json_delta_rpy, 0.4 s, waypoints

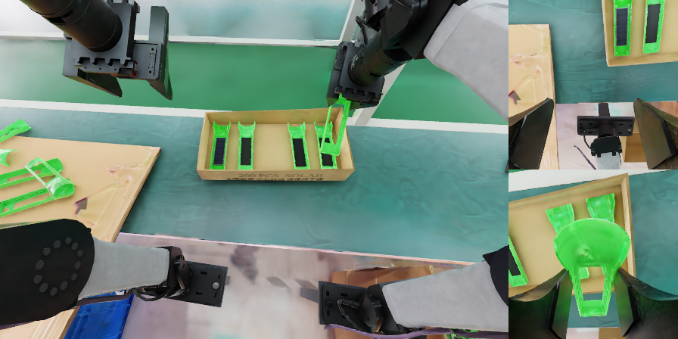R 392 -107 211, 55 4 -84, -6 -99 -9, 42. L 277 258 312, 44 1 -90, 3 -100 0, 87. Camera 23 28 549, 46 8 -88, 13 -99 -2

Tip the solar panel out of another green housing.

{"right": {"position": {"x": -3.5, "y": 66.9, "z": -15.1}, "rotation": {"roll": 0.3, "pitch": 8.8, "yaw": 4.3}, "grip": 0.00}, "left": {"position": {"x": -0.1, "y": -0.1, "z": 0.1}}}
